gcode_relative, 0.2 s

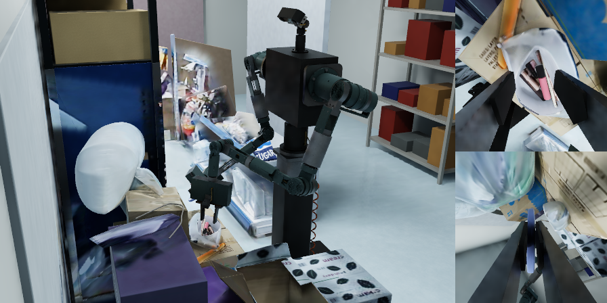R 420 -106 84, 49 87 1, -53 31 -79, 9. L 445 163 101, 12 5 -99, 75 -66 6, 45. Camera 943 1741 977, -32 -88 -34, -94 34 0

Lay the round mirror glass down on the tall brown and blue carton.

T1 G91 G1 X4.9 Y22.2 Z26.9 A11.3 B18.9 C0.9 S0.0
T2 G91 G1 X9.4 Y35.8 Z-1.8 A3.8 B-0.9 C-10.9 S45.5
